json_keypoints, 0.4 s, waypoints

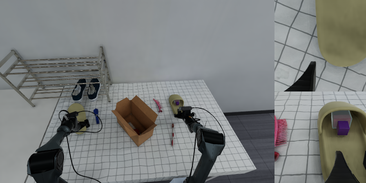R 497 -374 68, 88 3 -47, 3 -100 0, 34. L 366 365 80, 33 15 -93, 40 -92 -1, 99. Camera -73 -9 926, 67 -3 -74, -4 -100 1
{"right": {"points": [391.4, -377.2, 124.4, 496.2, -347.0, 67.7, 497.9, -400.6, 67.7]}, "left": {"points": [327.3, 346.2, 192.4, 390.1, 310.0, 79.7, 342.7, 419.3, 81.1]}}

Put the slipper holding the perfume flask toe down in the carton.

{"right": {"points": [380.3, -379.1, 122.9, 483.3, -328.6, 63.5, 485.4, -424.2, 62.9]}, "left": {"points": [327.4, 346.2, 192.3, 390.2, 309.8, 79.5, 342.5, 419.4, 81.0]}}
